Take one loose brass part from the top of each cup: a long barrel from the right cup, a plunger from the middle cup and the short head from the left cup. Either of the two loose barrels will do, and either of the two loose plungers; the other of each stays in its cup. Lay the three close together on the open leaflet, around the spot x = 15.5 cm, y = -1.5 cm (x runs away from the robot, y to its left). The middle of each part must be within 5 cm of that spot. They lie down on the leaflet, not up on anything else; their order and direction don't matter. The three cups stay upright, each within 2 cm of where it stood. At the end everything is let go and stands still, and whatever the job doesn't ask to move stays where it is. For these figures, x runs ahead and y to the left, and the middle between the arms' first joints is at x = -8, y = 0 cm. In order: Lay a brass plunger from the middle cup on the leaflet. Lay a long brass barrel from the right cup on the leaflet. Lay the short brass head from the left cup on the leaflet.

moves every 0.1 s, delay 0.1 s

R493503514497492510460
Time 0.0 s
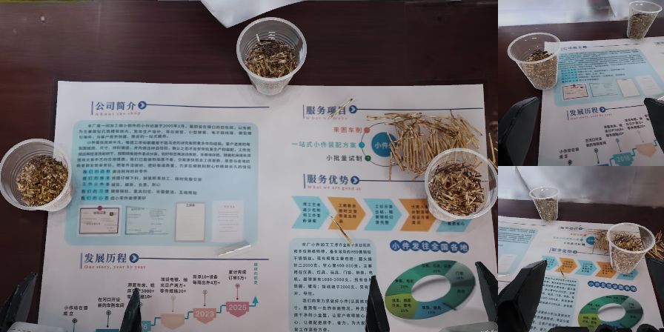C573 R535659278490530595599498511081e545630191 L464666274515535592599499484082e456631190

R486506527494485521460
R482509535489482527460
R482512534485483528461
R480511537478488522473
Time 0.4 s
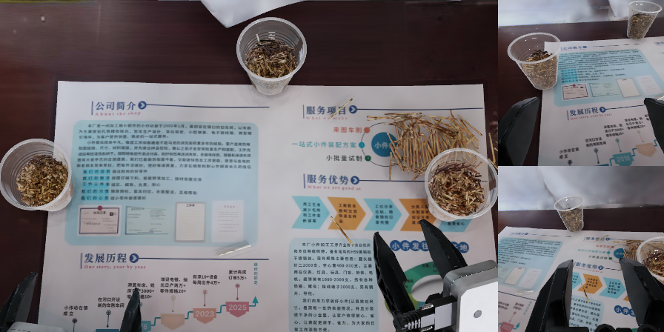C573 R528659288466529589594520529030e551637201 L464666274515535592599499484082e456631190

R478509540473493516488
R475508541469495512500
R474510538468496511500
R474510538468495510500
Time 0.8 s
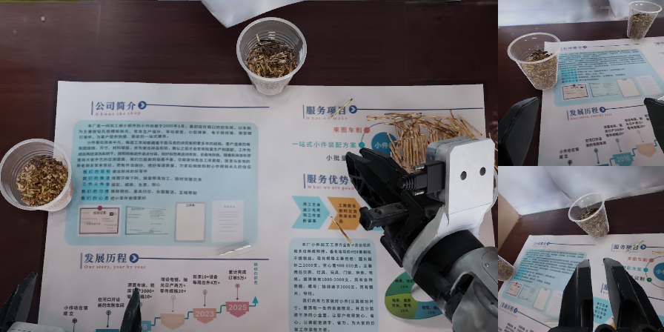C573 R519660304451543576584546529011e554646228 L464666274515535592599499484082e456631190

R474509538468495510500
R478509532473494496500
R481510526478493483500
R483510521482490472500
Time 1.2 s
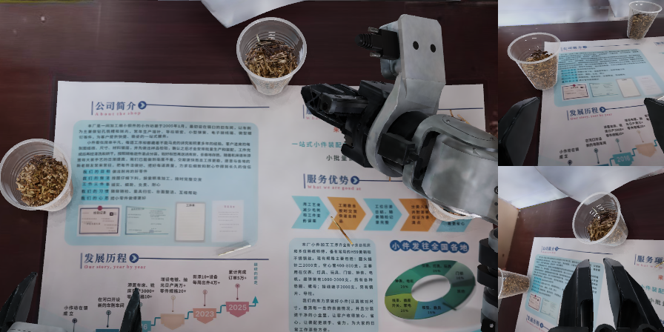C573 R510662318447564555582554517011e548642256 L464666274515535592599499484082e456631190

R483510519483489469500e479451554
R484511518483489467500e471439550
R486512519484490467500
R494509513490495478500
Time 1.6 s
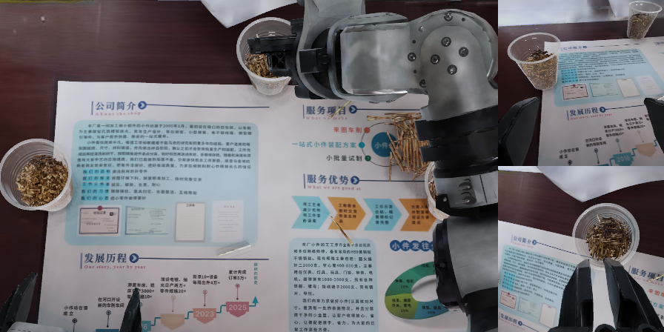C573 R502664325467588535594526523011e540627274 L464666274515535592599499484082e456631190

R510510505494500487500
R509504502498502496500
R501495503
R498491505
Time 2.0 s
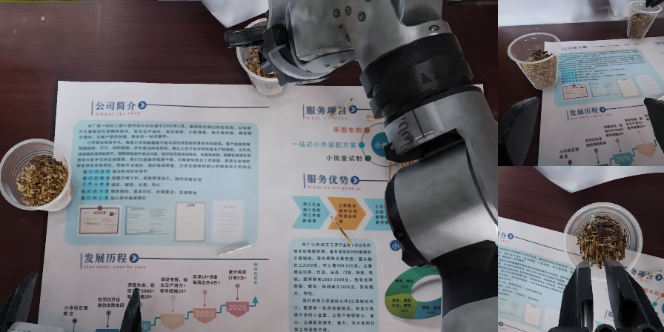C573 R504669326481595526596513523011e532615280 L464666274515535592599499484082e456631190

R497490505503499501500
R498492504
R497495502
R499498501
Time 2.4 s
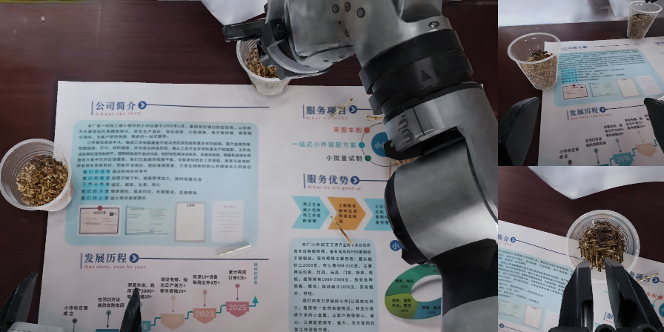C573 R503667327481594528596512524011e531615280 L464666274515535592599499484082e456631190

hold
hold
hold
hold
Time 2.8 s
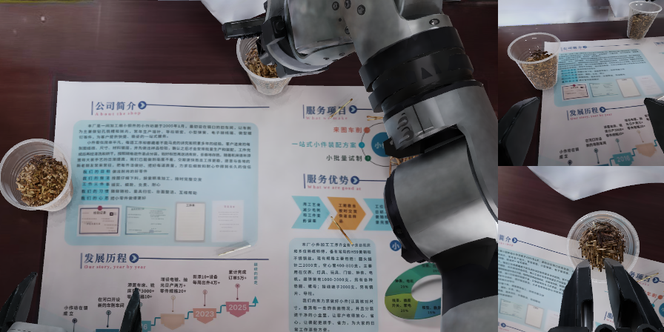C573 R503667327480594528596513524011e531614280 L464666274515535592599499484082e456631190

R499505502
R499509503501501500500
R500511504
R500507503
R502508501
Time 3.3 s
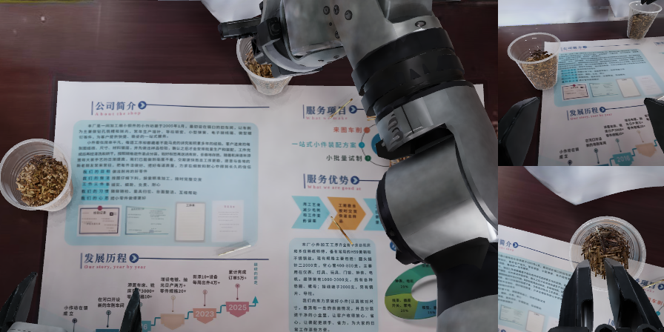C573 R502669328480594529596514524011e530614280 L464666274515535592599499484082e456631190

R501507501501501499500
R500509501
R500509502502501500500
R501508501
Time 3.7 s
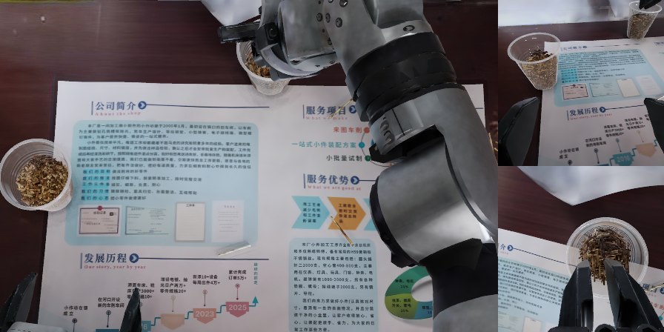C573 R502671329480593530596513523011e529615280 L464666274515535592599499484082e456631190

R502505500
R502503500
R501503499
R502503499
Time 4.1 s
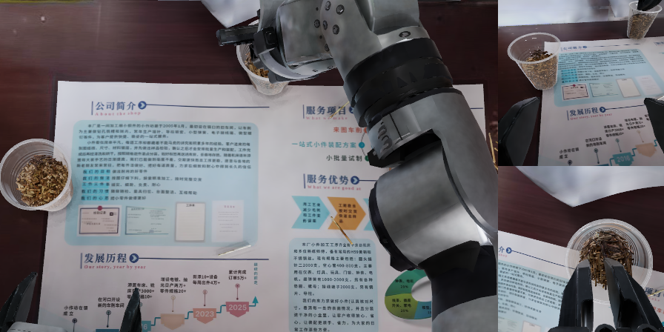C573 R502672329480593531596513523011e529616279 L464666274515535592599499484082e456631190

R502502499
R502502499
R501502499
hold
R501503500
R501506500
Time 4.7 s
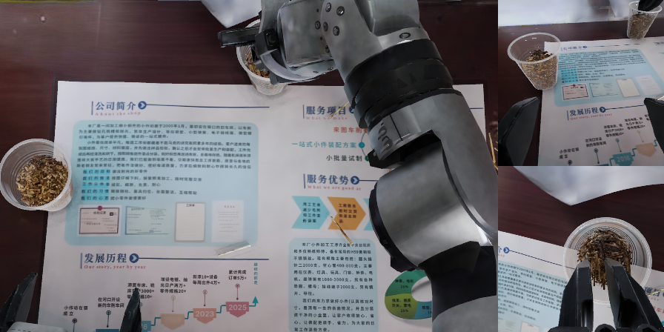C573 R502673329481593531597513522011e529616279 L464666274515535592599499484082e456631190

R501506500
R500505500
R500504500
R499503499500499500494
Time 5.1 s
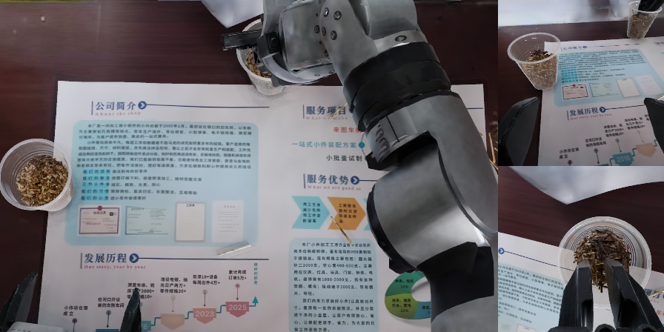C573 R503675329481593531597513522011e529616279 L464666274515535592599499484082e456631190

R500501500500500500494
hold
hold
hold
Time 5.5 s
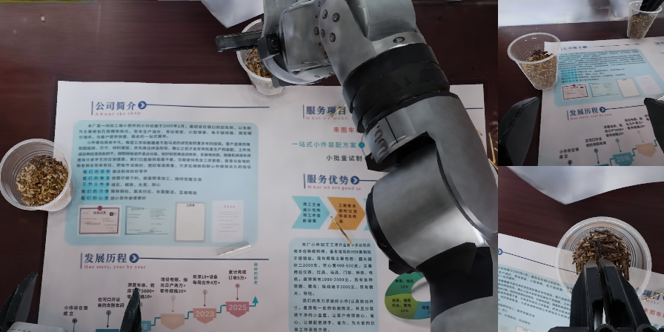C573 R503675329481593531597512522002e529616279 L464666274515535592599499484082e456631190

hold
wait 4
R499501499500499500496
hold
hold
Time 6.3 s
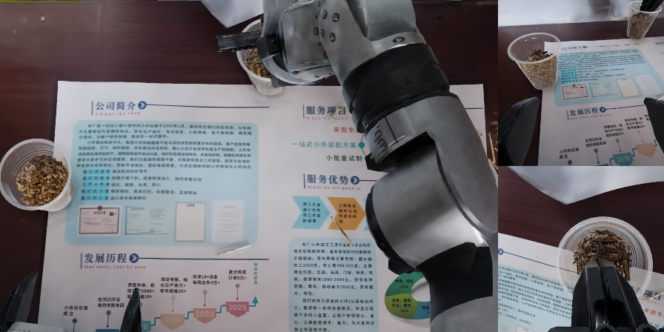C573 R503675329481593531597513522000e529616279 L464666274515535592599499484082e456631190

hold
hold
R500500499500500500514
R501500500500500500505
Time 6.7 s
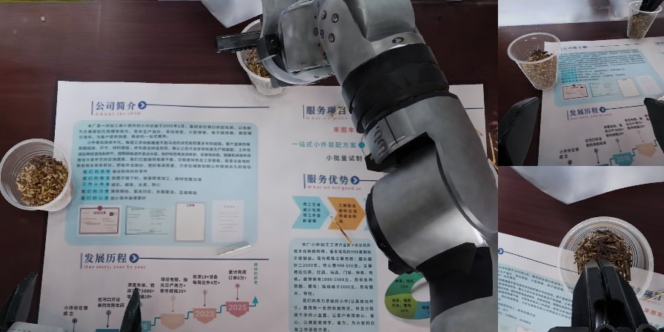C573 R502675329481593531597512523001e529616279 L464666274515535592599499484082e456631190

hold
R502501500
hold
hold
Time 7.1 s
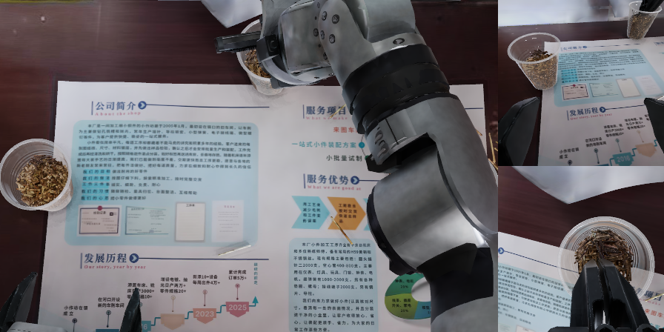C573 R502675329480593531596513523001e529617279 L464666274515535592599499484082e456631190

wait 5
R501500500500500500496
hold
hold
hold
hold
R500500500500500500514
R500500500500500500505
hold
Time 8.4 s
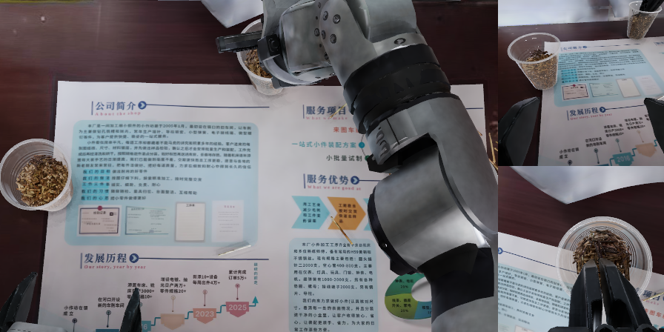C573 R503675329481593531596512523004e529617279 L464666274515535592599499484082e456631190

hold
hold
hold
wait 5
R499500500500500500509
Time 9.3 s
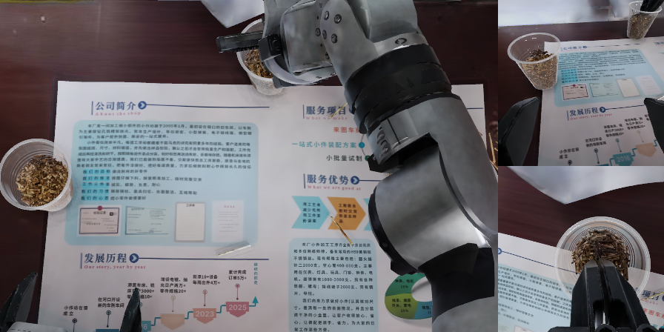C573 R503675329481593531597512523001e529617279 L464666274515535592599499484082e456631190

R499500500500500500509
R499500500500500500506
hold
hold
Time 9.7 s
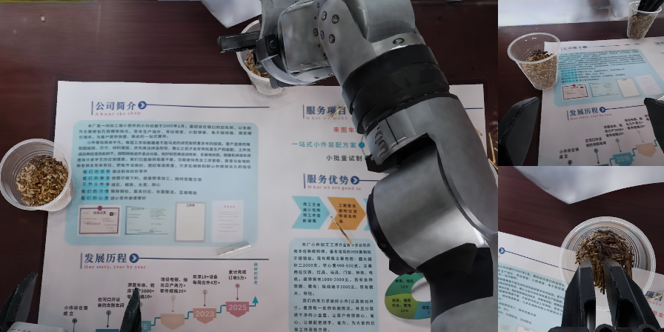C573 R502675329480593531596513523009e529617279 L464666274515535592599499484082e456631190

hold
R501500500500501499496
hold
hold
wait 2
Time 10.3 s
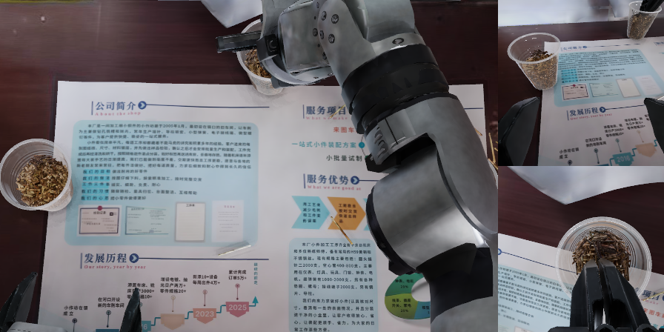C573 R503675329482593531597511523001e529617279 L464666274515535592599499484082e456631190

hold
hold
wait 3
R500497500
R500494500
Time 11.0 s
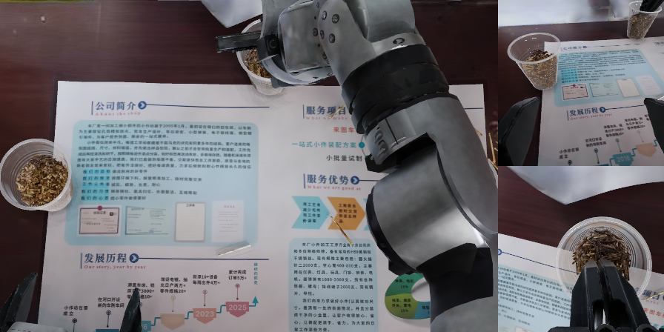C573 R503675329482593531597512522001e529616279 L464666274515535592599499484082e456631190

R500487500499499500500
R500481503
R500475504
R500473505
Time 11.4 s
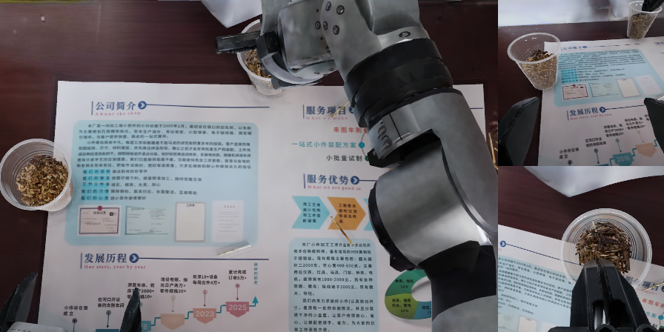C573 R503672327482594527597512523001e530615280 L464666274515535592599499484082e456631190

R499474504
R498477502e504495501
R497482498505500504500
R498488494507500507500
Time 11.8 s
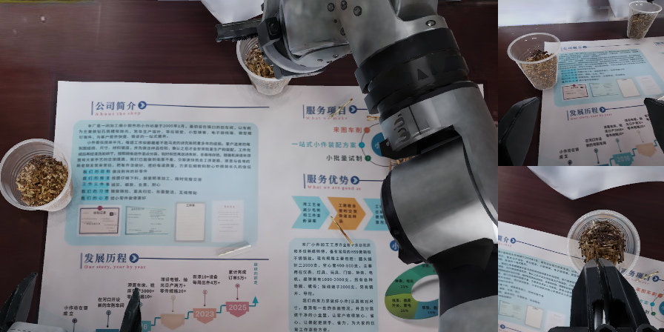C573 R504667326482594528597511523001e532617279 L464666274515535592599499484082e456631190

R496488496508500508500
R496485500509500507500
R497486500508500506500
R498490498507500506500
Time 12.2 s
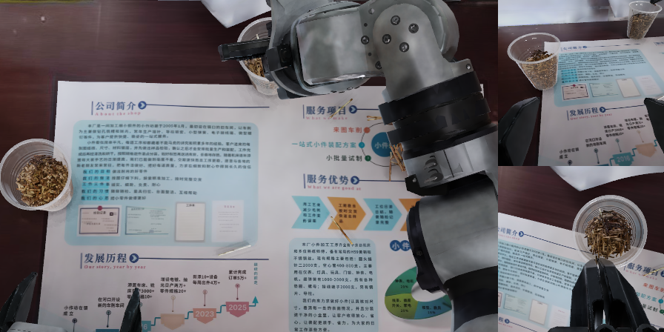C573 R503667323475591533596517524001e537625275 L464666274515535592599499484082e456631190

R498490498507500506500
R498491498507500506500
R499491500506500505500
R499491502504500503500
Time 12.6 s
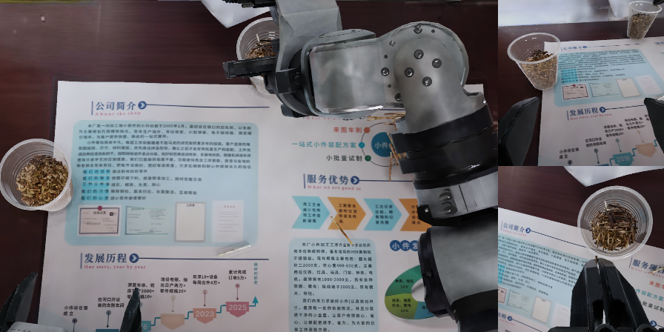C573 R502666321470588537594521526001e539630273 L464666274515535592599499484082e456631190

R500492504503501502500
R500494504
R500494504
R500495504
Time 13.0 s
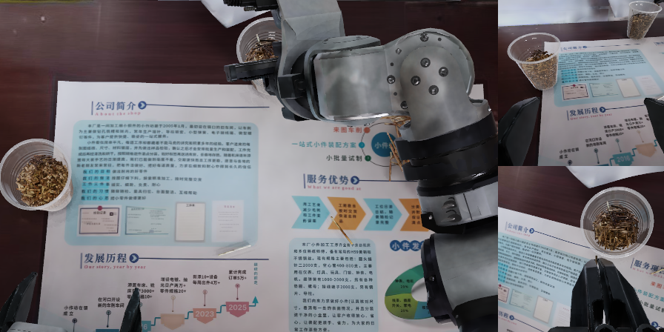C573 R502665321469587538594521526001e540631272 L464666274515535592599499484082e456631190

R500496503
R500497503
R500498502
R500498501
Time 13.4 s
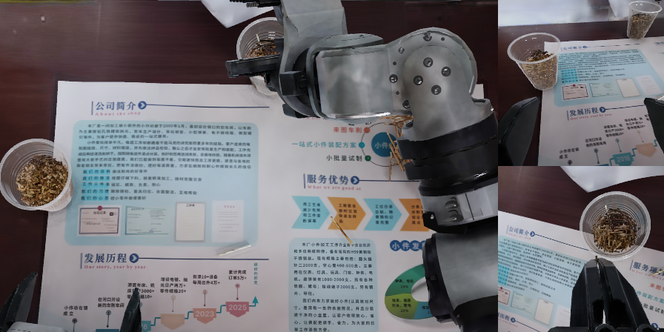C573 R502665321469586539594522526001e540631272 L464666274515535592599499484082e456631190

hold
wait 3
R499502488510491500500
R499503476520483501500
R499507468524476499500
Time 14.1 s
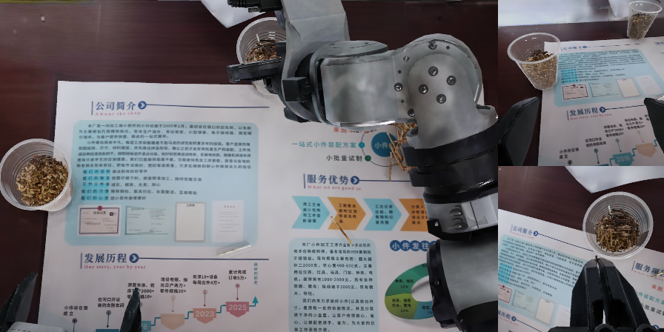C573 R502665319466584543592522531001e542633270 L464666274515535592599499484082e456631190

R496506468522473497500
R495511468511470491500e530494488
R496517467502468485500e523483503
R498523464496467482500
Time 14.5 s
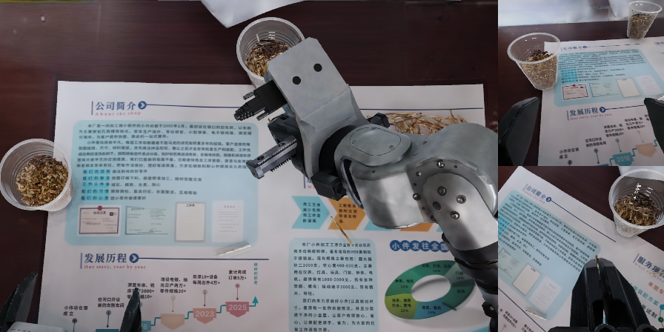C573 R502668307455578544575506566001e554635262 L464666274515535592599499484082e456631190

R499526463494467481500
R503528464493468480500
R504529465493469479500
R506533469486474478500
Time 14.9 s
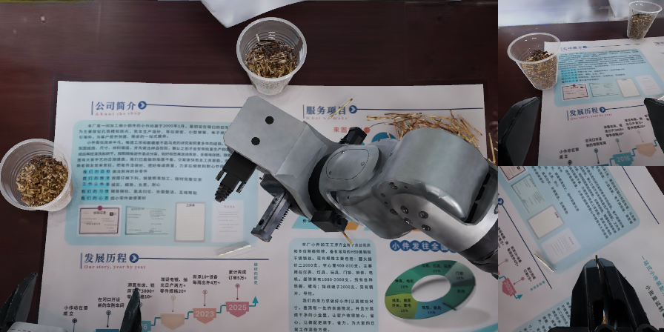C573 R502674296458588524547498588001e555629267 L464666274515535592599499484082e456631190

R506535474480478478500
R508531485484488484500
R510525494492497491500
R507514499498501497507
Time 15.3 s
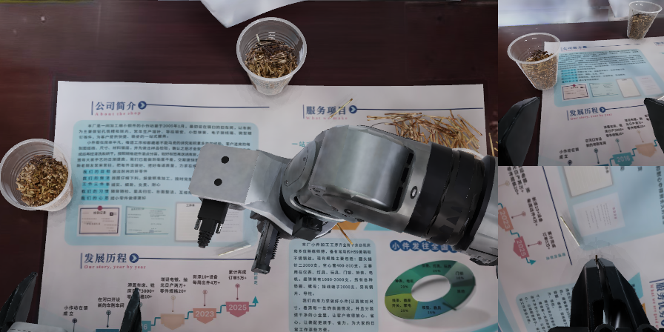C573 R503683288475597500524507597001e549623274 L464666274515535592599499484082e456631190

R502506501500501499507
R502503501500501500505
R502503501
R502503501
